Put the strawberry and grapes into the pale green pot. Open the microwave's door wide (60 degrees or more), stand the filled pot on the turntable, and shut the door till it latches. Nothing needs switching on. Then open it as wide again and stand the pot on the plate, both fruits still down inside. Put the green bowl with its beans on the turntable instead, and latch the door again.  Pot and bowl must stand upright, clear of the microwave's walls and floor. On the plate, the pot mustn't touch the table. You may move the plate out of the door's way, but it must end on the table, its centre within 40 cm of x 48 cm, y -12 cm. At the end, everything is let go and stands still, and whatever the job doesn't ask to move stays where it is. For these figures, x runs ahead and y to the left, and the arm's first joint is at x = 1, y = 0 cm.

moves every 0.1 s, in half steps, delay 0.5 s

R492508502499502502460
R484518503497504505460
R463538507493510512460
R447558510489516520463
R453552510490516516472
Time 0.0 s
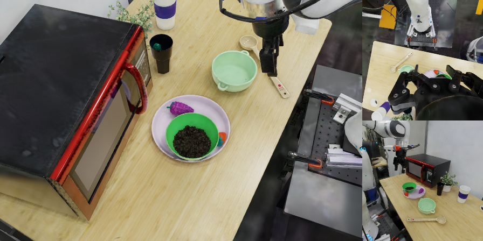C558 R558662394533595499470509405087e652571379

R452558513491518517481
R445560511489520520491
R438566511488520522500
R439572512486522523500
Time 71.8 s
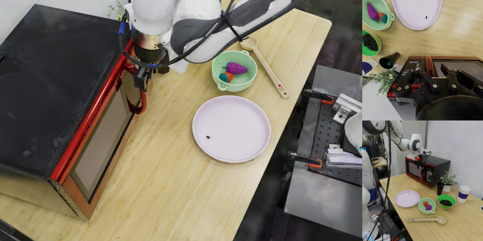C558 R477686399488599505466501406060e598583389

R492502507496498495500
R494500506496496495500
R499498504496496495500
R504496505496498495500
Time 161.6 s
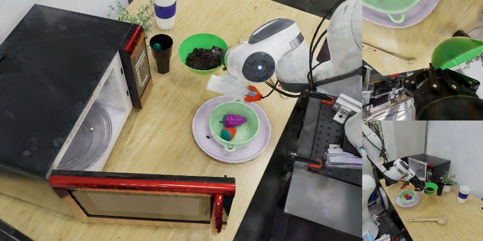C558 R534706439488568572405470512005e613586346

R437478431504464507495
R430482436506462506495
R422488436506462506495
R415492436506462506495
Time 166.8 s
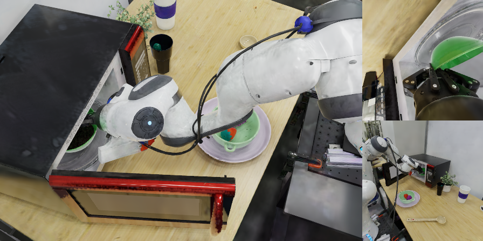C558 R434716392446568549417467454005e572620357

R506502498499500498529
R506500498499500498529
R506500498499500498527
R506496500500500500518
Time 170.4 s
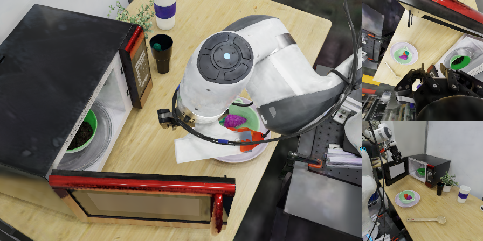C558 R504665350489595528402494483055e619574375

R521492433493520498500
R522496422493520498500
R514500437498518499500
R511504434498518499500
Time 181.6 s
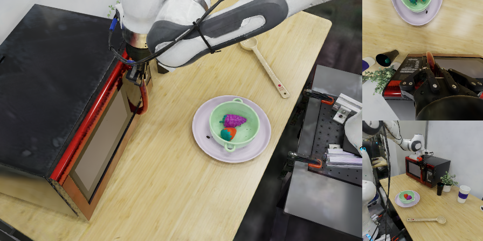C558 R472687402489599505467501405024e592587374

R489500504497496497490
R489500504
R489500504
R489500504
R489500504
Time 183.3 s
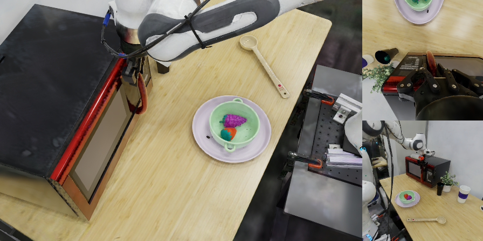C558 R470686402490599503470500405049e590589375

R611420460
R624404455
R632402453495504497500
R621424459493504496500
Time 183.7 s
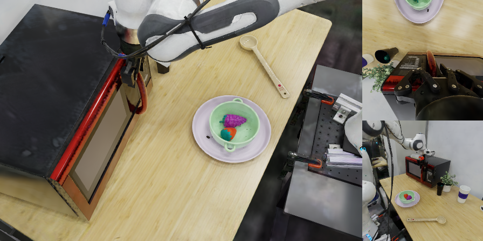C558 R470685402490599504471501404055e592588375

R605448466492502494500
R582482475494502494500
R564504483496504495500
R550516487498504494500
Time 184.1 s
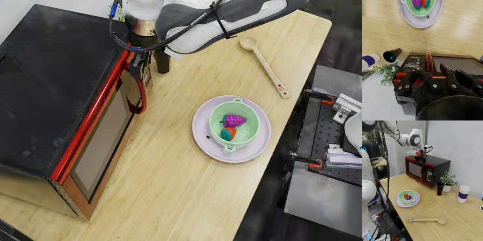C558 R478672399488599506471503404055e602581378

R542520487498504494500
R538516486498504494500
R536514487
R532510488
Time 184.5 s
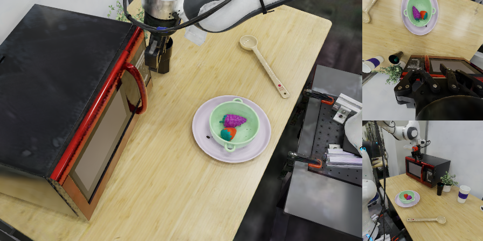C558 R486663396488599504471500404055e612576383

R527506492
R518502497
R509500501
hold
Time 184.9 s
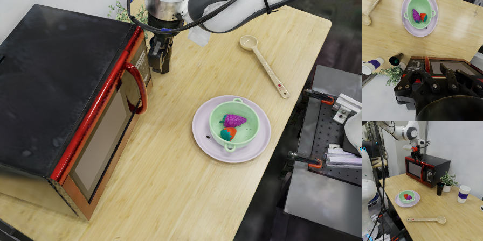C558 R488664396489599504470500405055e614575383

hold
R496500499
R496502499
R496502499
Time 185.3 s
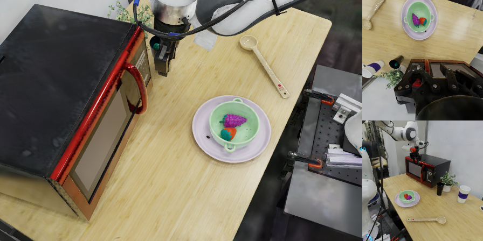C558 R492665395490600503469500405055e616574384

R496502501
R494502502
R494502502
R494502502
R494502502
R494500502
R494500502
R494498502
R496498501
R496498501
hold
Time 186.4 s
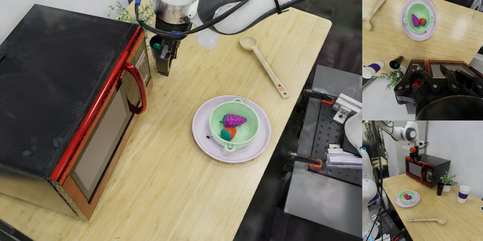C558 R492665395491600503469500405055e616574385

hold
hold
hold
hold
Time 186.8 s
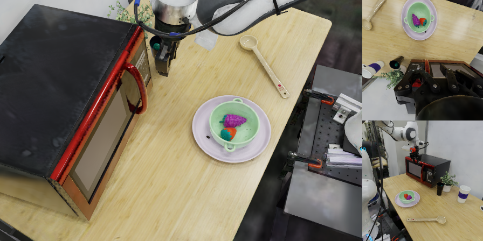C558 R492665395491600503469500405055e616574384

hold
hold
hold
hold
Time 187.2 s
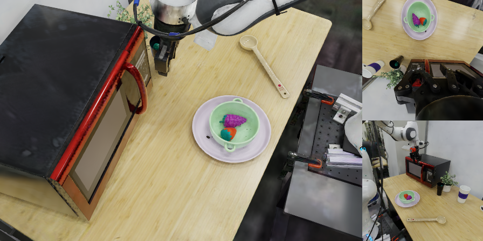C558 R491665395490599503469500405055e615574384

hold
hold
hold
hold
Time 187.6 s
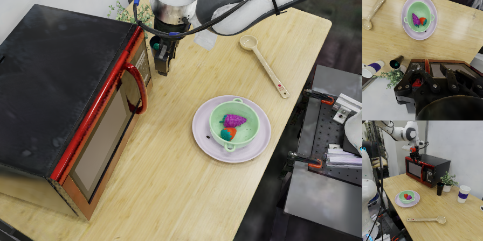C558 R491665395490599503469500405055e615574384

hold
hold
hold
hold
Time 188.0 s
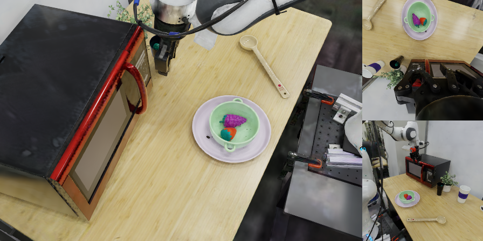C558 R492665395491599503469500405055e615574384

done
